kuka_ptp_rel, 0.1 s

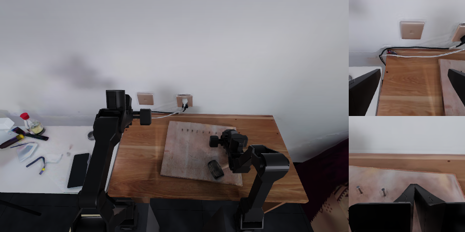R joints 2 108 25 61 0 0, 416 -216 40, 93 3 -36, 3 -100 0, 0. L joints 1 69 73 -45 1 0, 348 235 276, 75 0 -66, 0 -100 0, 86. Camera -118 47 838, 63 1 -77, 2 -100 0

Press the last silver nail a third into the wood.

R: PTP_REL {A1 -0.09, A2 -2.82, A3 1.48, A4 -4.90, A5 -0.04, A6 -0.04}
